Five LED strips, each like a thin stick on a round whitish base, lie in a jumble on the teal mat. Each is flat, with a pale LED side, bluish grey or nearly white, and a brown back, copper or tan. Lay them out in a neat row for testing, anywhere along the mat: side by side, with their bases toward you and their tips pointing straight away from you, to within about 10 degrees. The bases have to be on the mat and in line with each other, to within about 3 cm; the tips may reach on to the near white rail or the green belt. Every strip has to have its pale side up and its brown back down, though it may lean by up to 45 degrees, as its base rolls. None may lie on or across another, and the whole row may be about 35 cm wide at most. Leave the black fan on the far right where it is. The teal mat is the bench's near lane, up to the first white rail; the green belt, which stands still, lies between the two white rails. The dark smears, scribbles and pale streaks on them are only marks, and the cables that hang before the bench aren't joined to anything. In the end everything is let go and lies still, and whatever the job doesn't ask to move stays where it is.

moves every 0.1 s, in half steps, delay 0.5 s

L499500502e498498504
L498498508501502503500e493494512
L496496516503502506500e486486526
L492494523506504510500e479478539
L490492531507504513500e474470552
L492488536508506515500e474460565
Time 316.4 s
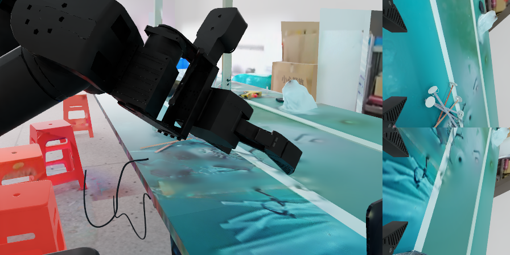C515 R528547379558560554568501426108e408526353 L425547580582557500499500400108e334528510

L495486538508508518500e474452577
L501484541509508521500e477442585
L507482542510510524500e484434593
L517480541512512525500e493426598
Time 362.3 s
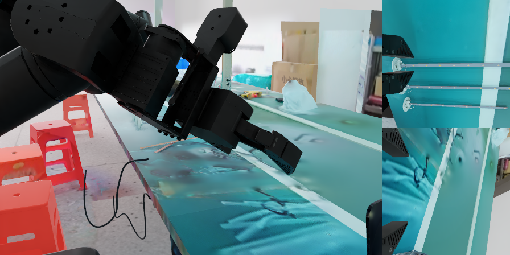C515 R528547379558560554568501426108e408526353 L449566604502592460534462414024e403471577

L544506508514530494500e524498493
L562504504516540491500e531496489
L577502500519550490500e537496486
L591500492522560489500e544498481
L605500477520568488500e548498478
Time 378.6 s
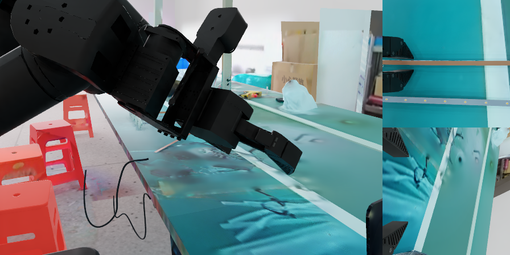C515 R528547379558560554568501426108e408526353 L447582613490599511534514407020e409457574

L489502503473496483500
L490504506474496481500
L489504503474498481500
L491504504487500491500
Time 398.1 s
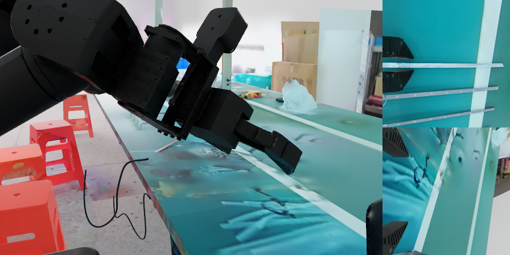C515 R528547379558560554568501426108e408526353 L446581613533594488535476409020e375467580

L499502502500500500480
L500500500500500500487
L500500500500500500493
L500500500501500498493
L500500500500500500493
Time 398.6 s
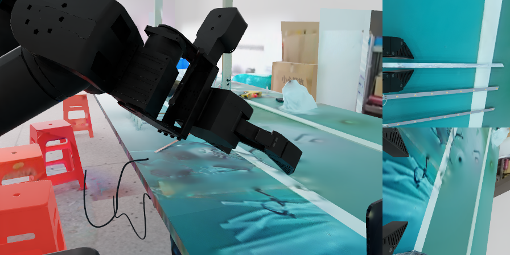C515 R528547379558560554568501426108e408526353 L446581613533594488535476410014e375467580

L500492500510500503493
L499486502520502506493
L507486495524502506493
L512490495528504508493
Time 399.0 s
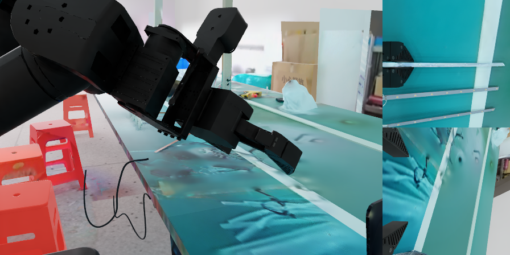C515 R528547379558560554568501426108e408526353 L446581613533594488535476409008e374467580

L511492492528504508493
L507494495529504509493
L508496493529504509493
L506498494529504509493
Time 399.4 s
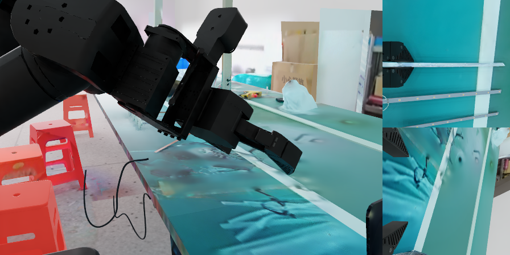C515 R528547379558560554568501426108e408526353 L444580614528596500536490407008e370468580

L504498493529504509493
L504498493529504509493
L505504491521502507493
L502510492513502505493
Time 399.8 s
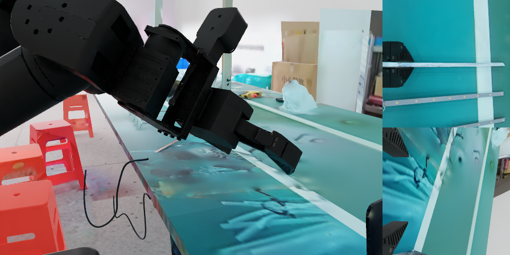C515 R528547379558560554568501426108e408526353 L445580615521595521534513407008e366470579

L497512496511502506493
L499510497511502506493
L503504499505502503493
L500504496
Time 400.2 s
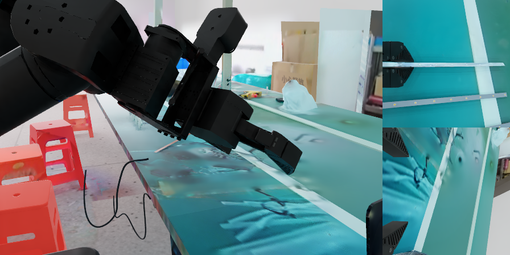C515 R528547379558560554568501426108e408526353 L445579615516590540531533411008e368469579

hold
hold
hold
L502498501501500498517
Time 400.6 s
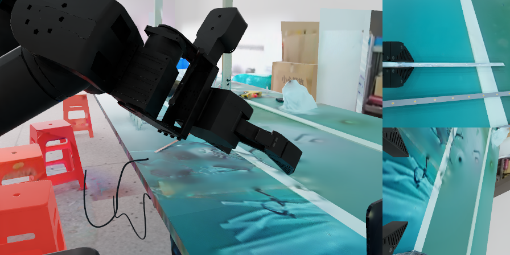C515 R528547379558560554568501426108e408526353 L445581614513588545529540413008e372466580

L502498501501500498517
L500500500500500500514
L498500499500500500506
hold
hold
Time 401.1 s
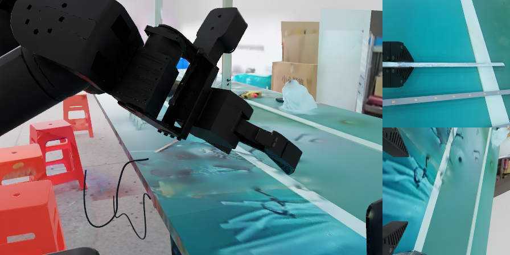C515 R528547379558560554568501426108e408526353 L445581614514588545529540413009e373466580

hold
hold
L500480491
L501460482
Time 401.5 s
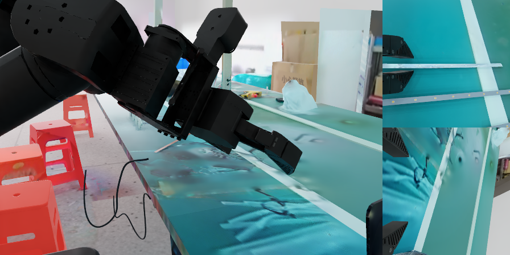C515 R528547379558560554568501426108e408526353 L445581614514588545530540413024e372467580

L514426469
L523402462
L527428476
L509470500
L496504498
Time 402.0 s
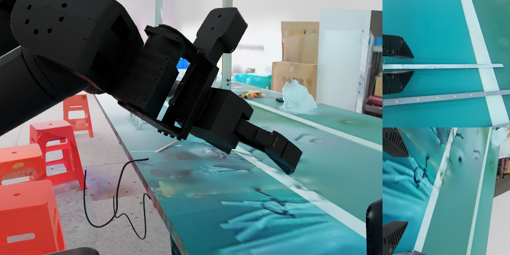C515 R528547379558560554568501426108e408526353 L444578613513588545529540413024e369467580

hold
hold
hold
hold
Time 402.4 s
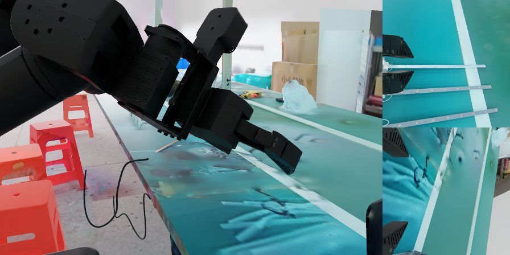C515 R528547379558560554568501426108e408526353 L447565608514588545530540413024e365465579

L504502502e500510500
L513506509498498495500e497516501
L525512516496496486500e494522499
L540518524495494479500e492530498
L554524527495494472500e494538499
L567526527492498468500e497546496
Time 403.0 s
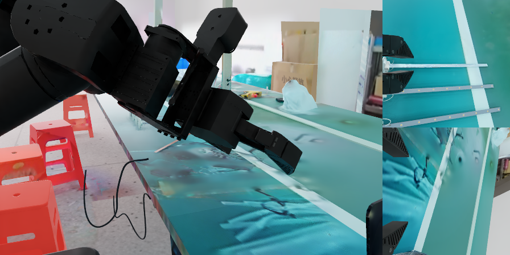C515 R528547379558560554568501426108e408526353 L447566608514588545529540413024e365466579

L583524524492504464500e503554495
L602518516494508460500e512560495
L616516499494516460500e523564494
L634508474497528460500e538564493
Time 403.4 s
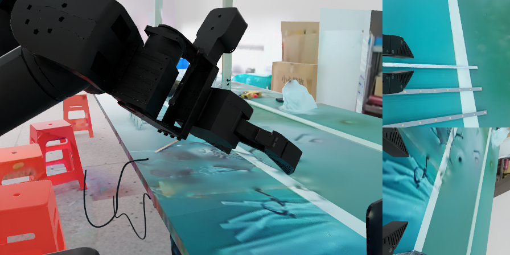C515 R528547379558560554568501426108e408526353 L455569612526586543537532413024e365472579

L648494448501540460500e549560493
L654484412503550461500e562556490
L654472378507562465500e575548488
L642464345514572469500e585538486
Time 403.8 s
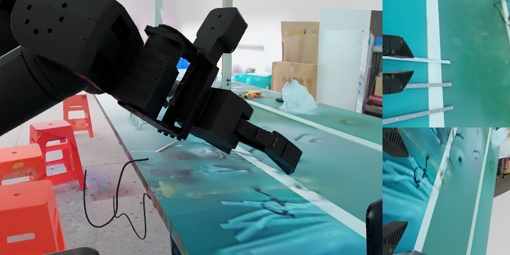C515 R528547379558560554568501426108e408526353 L473572615548579537538520410024e366482578

L626460316520582475500e594526485
L595468294526590482500e601512481
L559476293533594488500e603496481
L519494308542598493500e602482480
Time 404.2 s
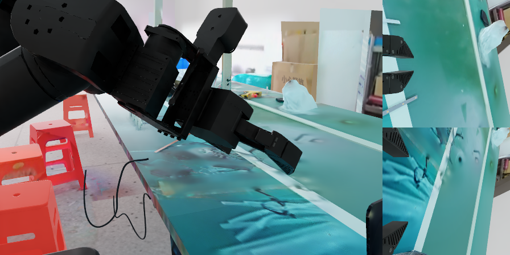C515 R528547379558560554568501426108e408526353 L507569597580558513506514401024e379495575

L485512338547598500500e598470478
L456530383553592508500e590460476
L440536434560586512500e581452476
L432538484562578515500e571448477
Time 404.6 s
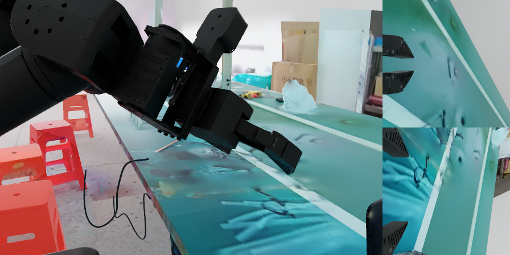C515 R528547379558560554568501426108e408526353 L527563556581549468449533421024e398498572

L434530526561566517500e560448478
L441522559559556518500e550448479
L451508574552546517500e543454480
L463498578544534515500e532460483
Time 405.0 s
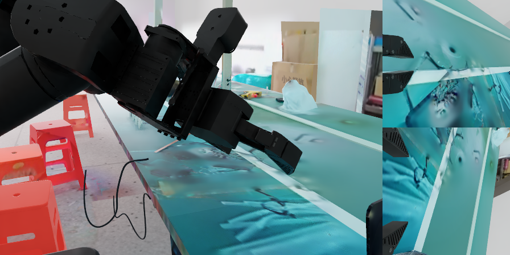C515 R528547379558560554568501426108e408526353 L518568529546569444413547487024e416492567

L474492565533524511500e520470488
L485494540520514506500e511482492
L493498517508504502500e504494497
L497502505
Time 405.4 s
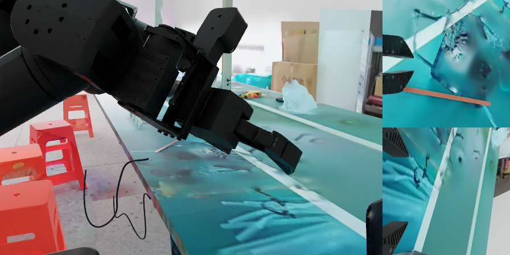C515 R528547379558560554568501426108e408526353 L505573538514592465414529542024e426483563

hold
hold
hold
hold
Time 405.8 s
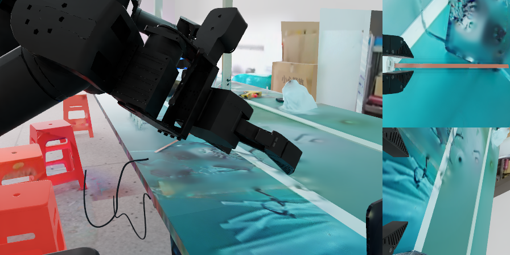C515 R528547379558560554568501426108e408526353 L502572546507597478419518555024e430478561

hold
L497508494
L494514490
L493516487
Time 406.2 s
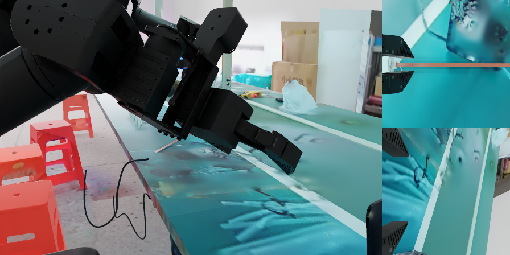C515 R528547379558560554568501426108e408526353 L502572547507597479418518555024e430478561

L494516490
L494514490
L495512493
L495510493
L497508496
L499508497
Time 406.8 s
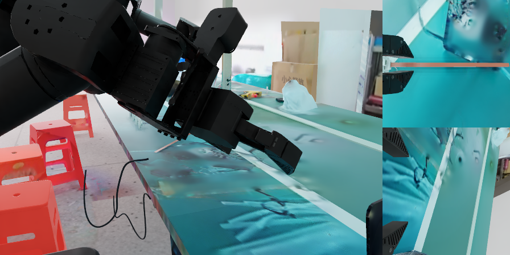C515 R528547379558560554568501426108e408526353 L502574544507597479419518555024e430479561

L500510500
L501510498
L498510499
L499510497
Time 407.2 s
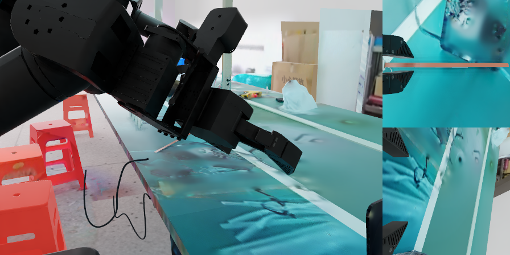C515 R528547379558560554568501426108e408526353 L501576543507597479419518555024e429479561

L501510498
L501510498
L500510500
L500510500
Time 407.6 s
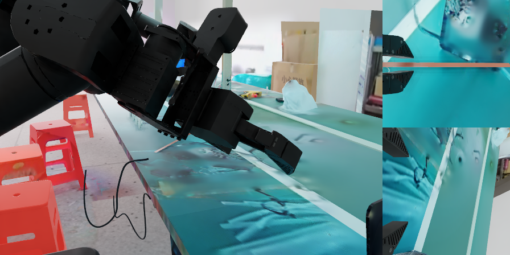C515 R528547379558560554568501426108e408526353 L501578542507597479419518555024e430480561

L501510498
L501510498
L498510499
L498506499
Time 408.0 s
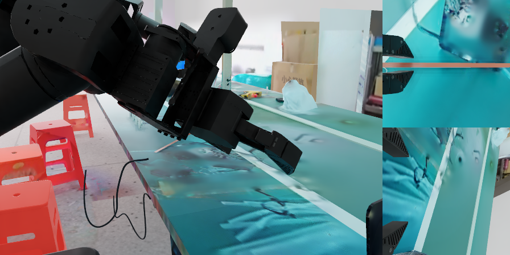C515 R528547379558560554568501426108e408526353 L501580542507597479418518555024e430481560

hold
hold
hold
hold
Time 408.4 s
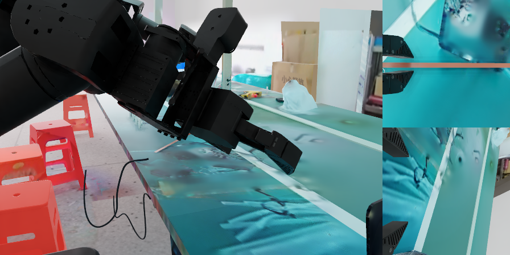C515 R528547379558560554568501426108e408526353 L501581542507597479419518555024e431482559

L500500500500500500476
L500500500500500500476
L502500501500500500484
L500500500500500500492
L500500500500500500492
L500500500500500500492
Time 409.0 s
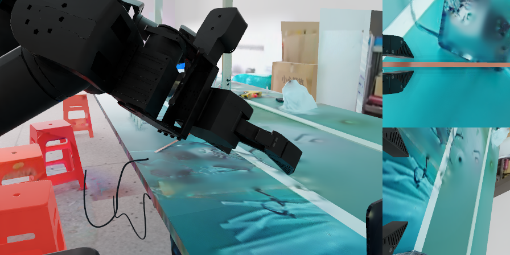C515 R528547379558560554568501426108e408526353 L501582542506597479419517555017e431482559

L500482500
L499464502
L504438502
L504422500
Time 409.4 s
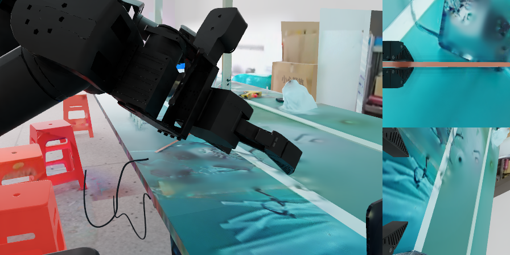C515 R528547379558560554568501426108e408526353 L501582542506598479419517555010e431482560

L508446498
L508478498
hold
hold
L503498504500498500492e499500502
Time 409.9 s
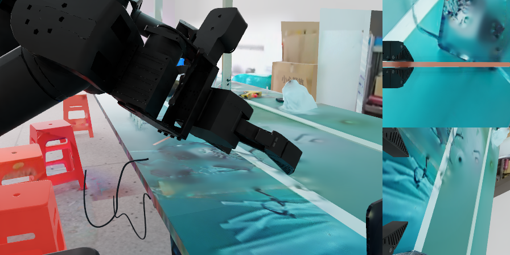C515 R528547379558560554568501426108e408526353 L500574542505598479418516555010e429478562

L508496518498486499492e493500505
L518496539497472496492e484500512
L523494567496458495492e476500519
L522492589494446494492e470500522
L518494619494434494492e462500525
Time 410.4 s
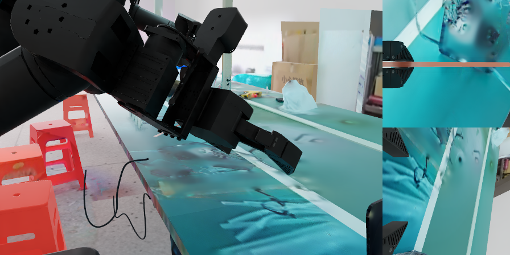C515 R528547379558560554568501426108e408526353 L501569542506598479418517555010e427475564

L507496642495426497492e456500526
L492496664494418499492e454502527
L471498677494414499492e446500528
L444504685495410502492e441500530
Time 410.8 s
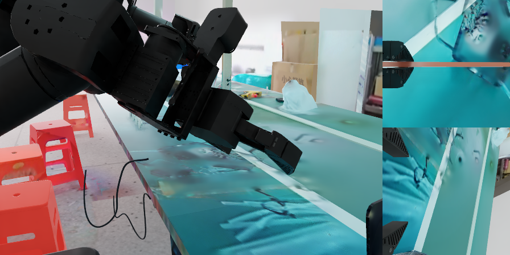C515 R528547379558560554568501426108e408526353 L505568553515596478407521530010e423476567

L416508686494410503492e440500527
L391510678493410505492e438500523
L368512665493410510492e439500521
L355514642490416510492e441500516
